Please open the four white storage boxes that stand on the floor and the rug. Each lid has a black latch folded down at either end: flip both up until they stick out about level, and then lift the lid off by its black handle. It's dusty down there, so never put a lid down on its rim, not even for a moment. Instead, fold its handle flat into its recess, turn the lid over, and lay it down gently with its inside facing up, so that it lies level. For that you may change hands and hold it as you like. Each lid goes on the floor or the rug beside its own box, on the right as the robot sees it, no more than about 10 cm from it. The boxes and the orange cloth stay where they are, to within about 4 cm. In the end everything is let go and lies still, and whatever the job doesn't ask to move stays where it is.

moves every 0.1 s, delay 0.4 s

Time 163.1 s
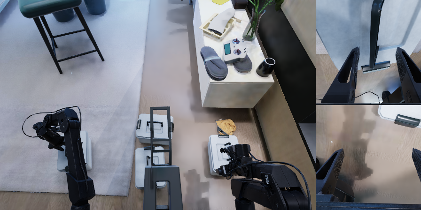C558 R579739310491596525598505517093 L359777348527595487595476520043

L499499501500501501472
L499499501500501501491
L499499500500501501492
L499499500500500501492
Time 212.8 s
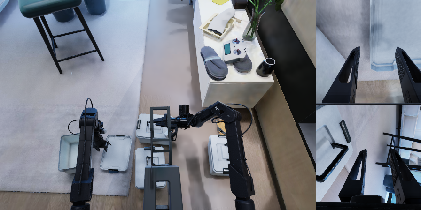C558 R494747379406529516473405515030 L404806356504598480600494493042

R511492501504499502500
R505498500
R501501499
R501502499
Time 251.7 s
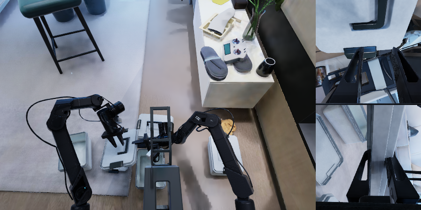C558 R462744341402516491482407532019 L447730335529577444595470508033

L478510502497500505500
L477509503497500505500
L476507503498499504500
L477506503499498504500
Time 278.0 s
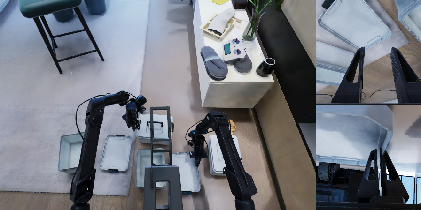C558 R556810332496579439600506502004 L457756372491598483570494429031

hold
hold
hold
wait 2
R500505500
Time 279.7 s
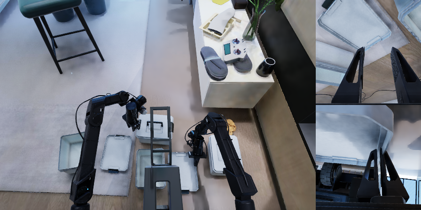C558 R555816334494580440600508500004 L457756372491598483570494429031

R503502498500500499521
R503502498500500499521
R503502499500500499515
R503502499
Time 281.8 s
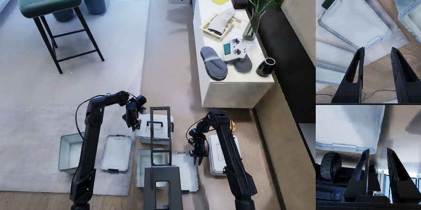C558 R556807333494579439600507501023 L457756372491598483570494429031

hold
hold
hold
hold
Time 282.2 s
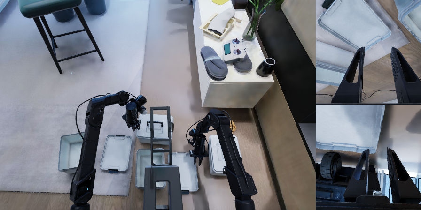C558 R556807333494579439600507501023 L457756372491598483570494429031

L501501501500499500500
L502505504502496501500
L504510508505492501500
L505515512507488501500
L503519515508485502500
L502521519510483502500
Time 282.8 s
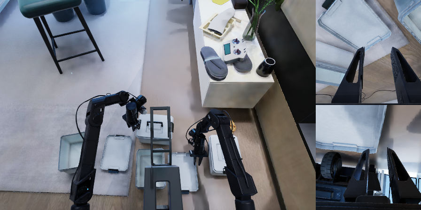C558 R556807333494579439600508501023 L458757372491598483572494430031

L501522521512482502500
L499523521512482502500
L496521521512482502500
L494520521513482502500
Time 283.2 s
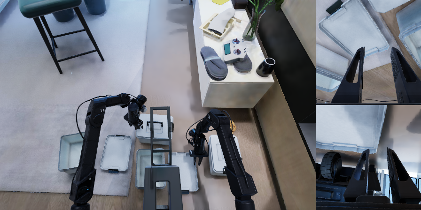C558 R556807333494579439600508501023 L459763379492599494584504446031

L492518520512484502500
L491515517511486502500
L491511515509488502500
L492508510507491501500
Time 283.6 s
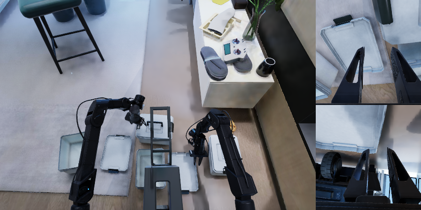C558 R556807333494579439600508501023 L459771388489599509595513471031

L494506507504495501500
L496503502
L498501501
hold
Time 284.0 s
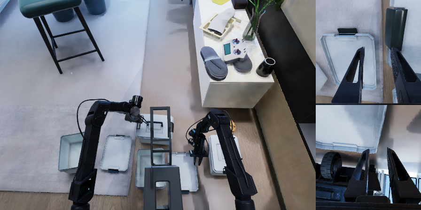C558 R556807333494579439600508501023 L456775394485597520598518489031

hold
hold
hold
hold
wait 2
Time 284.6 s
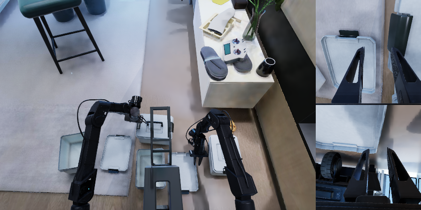C558 R556807333494579439600508501023 L455776395484597520598518491031

L502503500501500500512
L504506499501500500512
L505509497500500500507
L506511496
L505510497
L505509497
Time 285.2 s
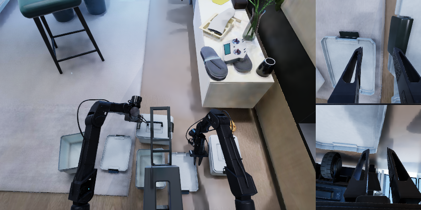C558 R556807333494579439600508501023 L456776395484596522598518492041

L504509499
L504510500
L503509500
L502507500
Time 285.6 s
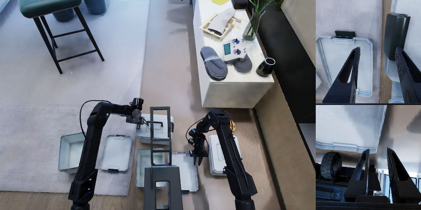C558 R556807333494579439600508501023 L457780394483596521598519492042

L501505500
L501504500
L501506499
L501508499
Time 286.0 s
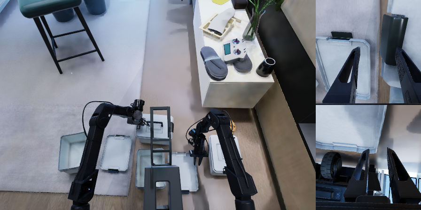C558 R556807333494579439600508501023 L458783394483596521598519492042

L501510498
L500511498
L498511497
L496511496
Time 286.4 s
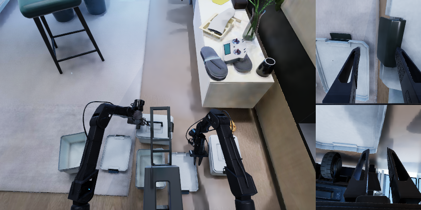C558 R556807333494579439600508501023 L459783394484596522598518493042

L495509497
L497506498
L498503499
L498503498
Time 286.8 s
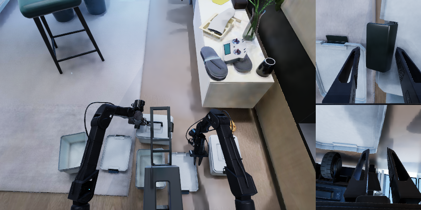C558 R556807333494579439600508501023 L459786395485596522598517493042

L501500498
L503498498
L504493497
L504489496
L505486496
L503485497
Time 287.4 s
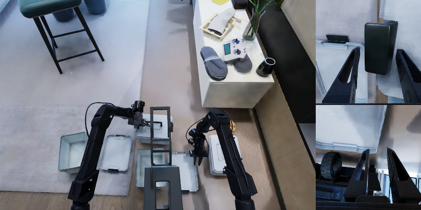C558 R556807333494579439600508501023 L459787394484596522598518493042

L502485499
L501485499
L501485499
L501485499
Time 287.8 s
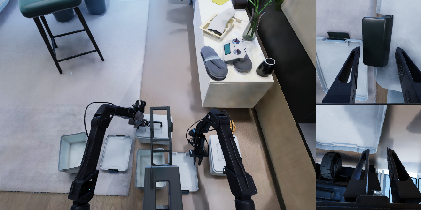C558 R556807333494579439600508501023 L460783393483596522598519492042

L501490499
L501495499
L501498499
L501499498
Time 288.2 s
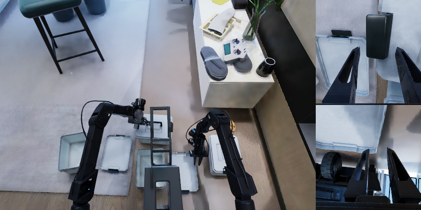C558 R556807333494579439600508501023 L460778393483596522598519492042

L501499499
L501498499
hold
hold
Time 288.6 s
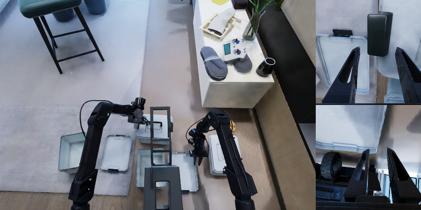C558 R556807333494579439600508501023 L460777393483596522598519492042

hold
hold
hold
hold
